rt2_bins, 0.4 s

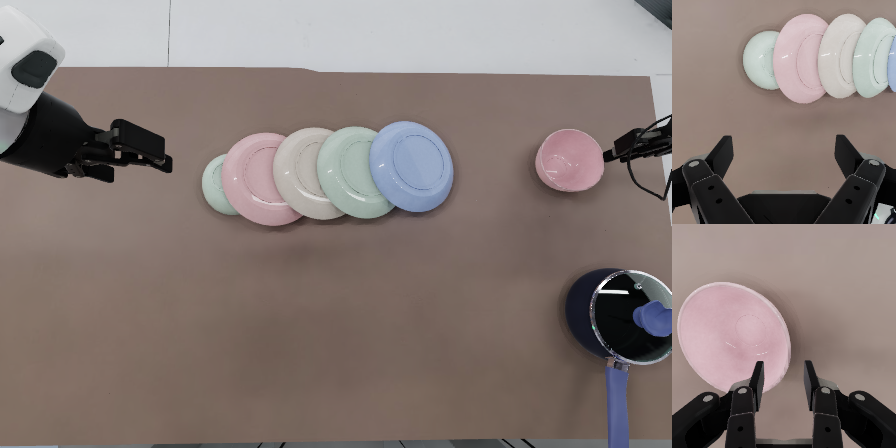R 710 -561 92, -2 21 -98, 4 -98 -21, 38. L 606 252 292, 1 -26 -96, 7 -96 26, 88. Camera 459 6 755, 17 -2 -99, 0 -100 2

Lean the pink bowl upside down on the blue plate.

0 128 128 129 128 127 129 144 128 128 128 128 128 128 0
